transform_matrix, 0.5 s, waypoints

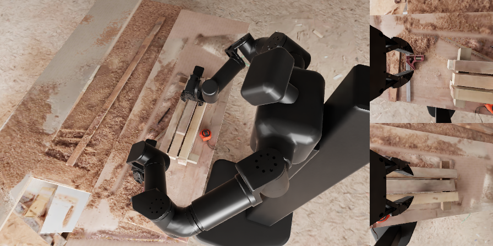R 359 -302 105, 6 -30 -95, -100 1 -6, 72. L 420 200 119, 0 0 -100, -100 -8 0, 58. Camera 145 522 1329, 15 -48 -86, -95 -30 0
right matrix: -0.029 -0.998 0.055 0.359 -0.955 0.011 -0.295 -0.302 0.294 -0.061 -0.954 0.105; gripper: 0.072
left matrix: 0.079 -0.997 -0.004 0.420 -0.997 -0.079 0.002 0.200 -0.003 0.004 -1.000 0.119; gripper: 0.058

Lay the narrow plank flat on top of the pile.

right matrix: -0.021 -0.998 0.056 0.358 -0.985 0.011 -0.172 -0.329 0.171 -0.059 -0.983 0.177
left matrix: 0.079 -0.997 -0.004 0.420 -0.997 -0.079 0.002 0.200 -0.002 0.004 -1.000 0.119
